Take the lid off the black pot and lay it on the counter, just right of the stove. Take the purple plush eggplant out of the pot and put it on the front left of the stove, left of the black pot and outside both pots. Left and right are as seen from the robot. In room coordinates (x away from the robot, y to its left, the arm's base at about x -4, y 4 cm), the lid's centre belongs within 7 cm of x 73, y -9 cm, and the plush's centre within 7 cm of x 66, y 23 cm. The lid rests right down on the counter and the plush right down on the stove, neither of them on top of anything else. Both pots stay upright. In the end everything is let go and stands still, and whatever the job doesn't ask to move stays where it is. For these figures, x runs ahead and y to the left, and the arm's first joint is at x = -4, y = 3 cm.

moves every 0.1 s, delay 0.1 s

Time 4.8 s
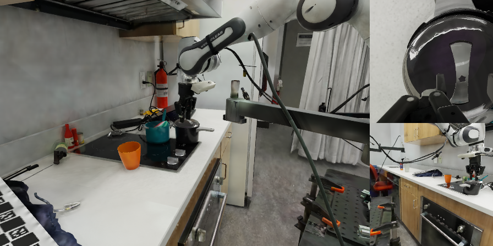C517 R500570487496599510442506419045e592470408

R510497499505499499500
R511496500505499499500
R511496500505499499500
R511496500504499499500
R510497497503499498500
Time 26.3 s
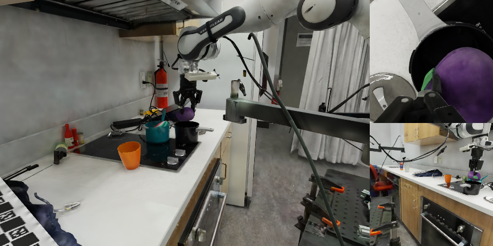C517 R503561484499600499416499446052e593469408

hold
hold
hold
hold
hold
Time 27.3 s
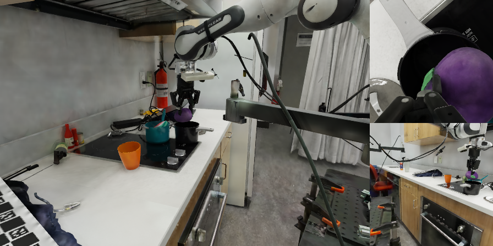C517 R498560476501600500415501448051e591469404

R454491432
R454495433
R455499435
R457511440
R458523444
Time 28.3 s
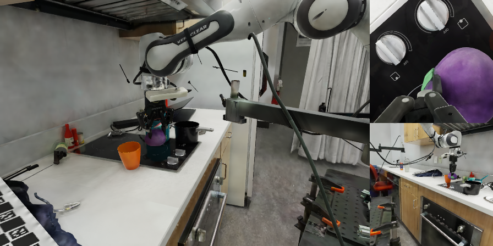C517 R474576439503600501415503447051e580477392

R497531500
R497517499498500503490
R497508498498500503490
R497503498498500503490
R496502498498500503490
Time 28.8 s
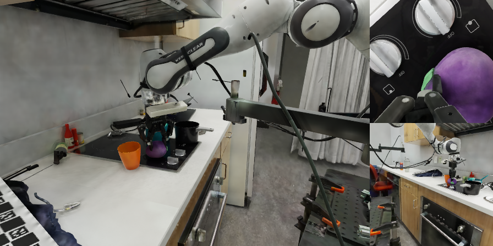C517 R474584439503600502415504447051e578481393

R496502498498500503490
R496502498498500503490
R497502498498500503490
R499502498
R501502498
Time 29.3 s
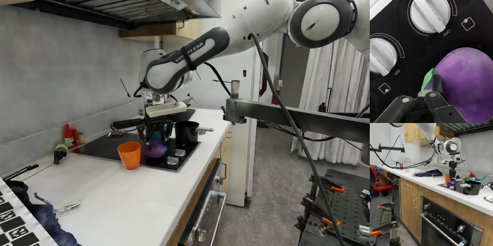C517 R473584439501600501415501447051e578481393

R502501498
R502499498
R502498498
R502498498
R501498498
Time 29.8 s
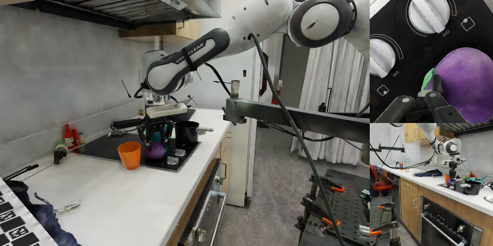C517 R473584439500600500415500447050e578480394

R501499499
hold
hold
hold
hold
R500500500500500500522
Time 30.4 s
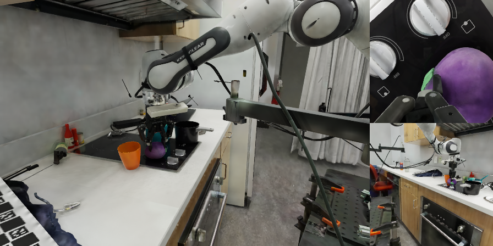C517 R474584439500600500415500447050e578480394

R499500500500500500522
R500500500500500500523
R500500500500500500516
R500500500500500500507
hold
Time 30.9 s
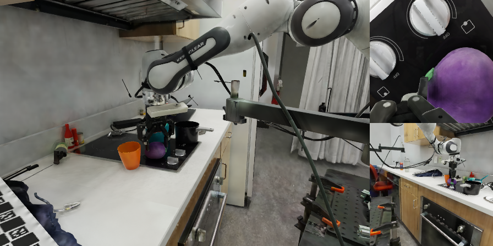C517 R474584439500600500415500447073e579479394

R500500501
R500500501
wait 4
R500487500
R500475500
R507454495
R515437490
R522438486
R527446484
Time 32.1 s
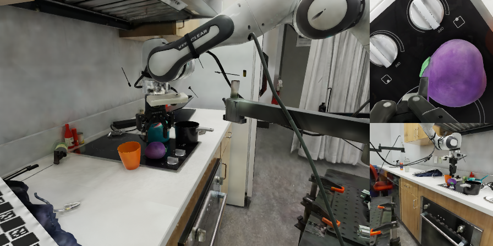C517 R474570438498600499415497447073e582474393

R524467487501500497500
R519486492502500496500
R514499498502501496500
R511505501503501496500
R508505503503501496500
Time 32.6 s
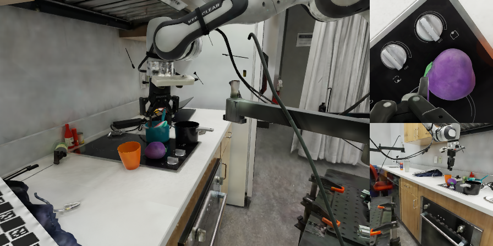C517 R478561433498600497416497447073e588466390

R506503503503501497500
R504500503503501498500
R502499502
hold
hold
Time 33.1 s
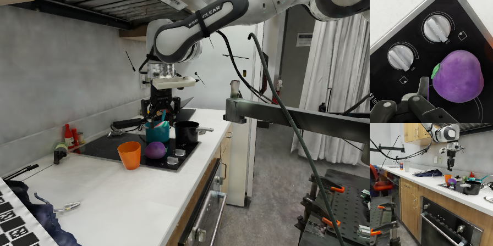C517 R479562434500600500415500447073e588466390

hold
hold
hold
hold
hold
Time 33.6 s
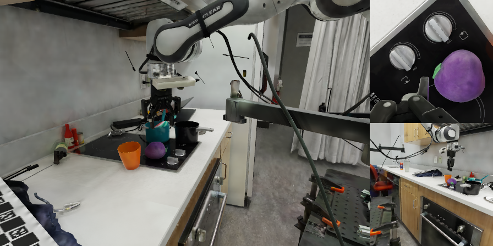C517 R480562434500600500415500447073e588466390

hold
hold
hold
hold
hold
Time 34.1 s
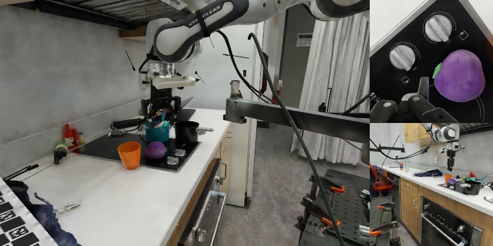C517 R480561434500600500415500447073e588466390

hold
hold
hold
hold
hold
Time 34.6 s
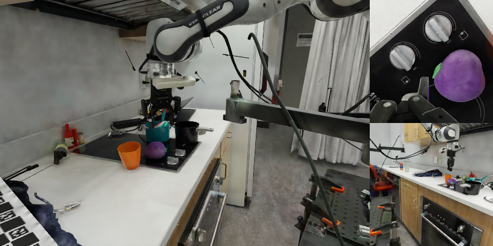C517 R480561434500600500415500447073e588466390

done
